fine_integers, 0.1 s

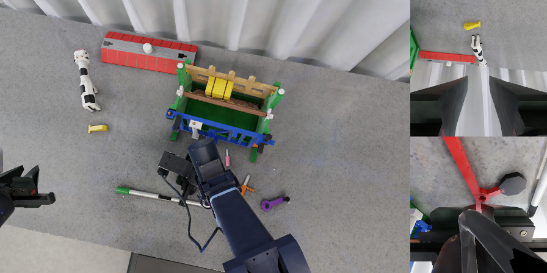R 369 53 14, 13 50 -85, -98 21 -2, 9. L 294 311 259, 64 12 -76, -18 98 0, 27. Camera 311 -16 768, 21 3 -98, 18 -98 1
36915,5330,1388,-16809,20718,4456,906,29364,31117,25937,-2214,24265,795,2708

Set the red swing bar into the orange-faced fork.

36784,5253,3124,-16920,20679,4352,0,31855,27572,26611,66,25039,-425,3338
